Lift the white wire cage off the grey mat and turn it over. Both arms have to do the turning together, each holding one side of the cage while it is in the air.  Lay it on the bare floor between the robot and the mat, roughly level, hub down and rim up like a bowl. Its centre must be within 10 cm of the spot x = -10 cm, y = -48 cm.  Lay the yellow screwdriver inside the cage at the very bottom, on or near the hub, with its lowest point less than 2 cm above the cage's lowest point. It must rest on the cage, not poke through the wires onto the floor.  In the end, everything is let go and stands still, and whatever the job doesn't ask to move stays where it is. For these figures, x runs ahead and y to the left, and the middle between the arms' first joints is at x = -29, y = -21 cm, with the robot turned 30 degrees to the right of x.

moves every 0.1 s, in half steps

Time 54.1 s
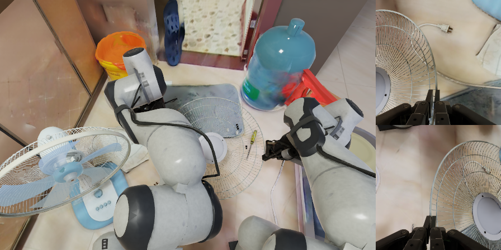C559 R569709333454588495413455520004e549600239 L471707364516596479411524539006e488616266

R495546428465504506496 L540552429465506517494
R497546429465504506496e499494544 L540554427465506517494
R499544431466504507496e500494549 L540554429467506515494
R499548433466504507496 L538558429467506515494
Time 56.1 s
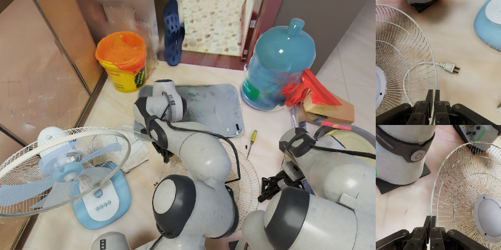C559 R566734300444576467419458542004e553598254 L472735341497585447410521538006e501631272

R506510515 L527508486492506499494
R505508519 L526506490492506497494
R505506519 L526504490492506497494
R505506519 L526504490492506497494
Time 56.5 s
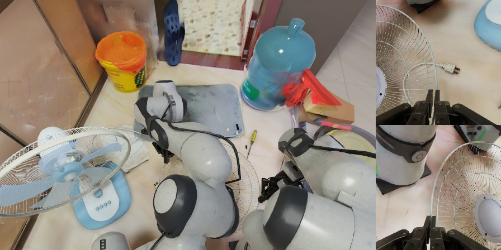C559 R567734300444576466419459542004e552598255 L472735340496584446410521539006e501631272

R503506519 L526504490492504497495
R503504519 L526502492494504497495
R503504519 L526502492494504497495
R503504519 L526502492494504497495
R507528517502502498497 L525528494497504495495
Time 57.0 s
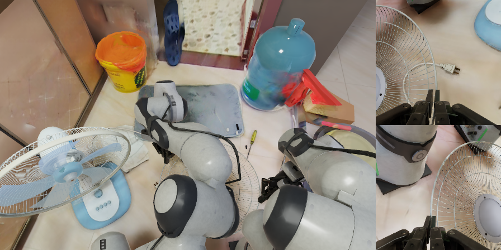C559 R567735300444576466419459542004e553598255 L472735340496584446410521539006e501632272

R512550514505504497497 L525552496499506494495
R510548512 L523552496499506494495
R507552507504502499497 L519558497501506494495
R509550508507502497497 L514558498503504494495
